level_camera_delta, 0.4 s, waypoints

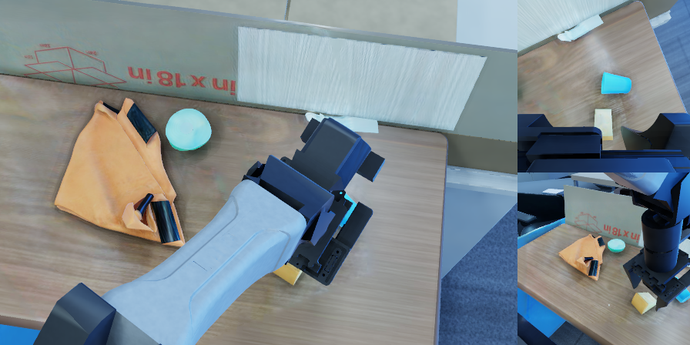R 41 787 236, 17 95 25, 83 0 -55, 71. Camera 823, 0 91 40, 100 0 0

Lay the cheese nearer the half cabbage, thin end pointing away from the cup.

R497515496496500502495
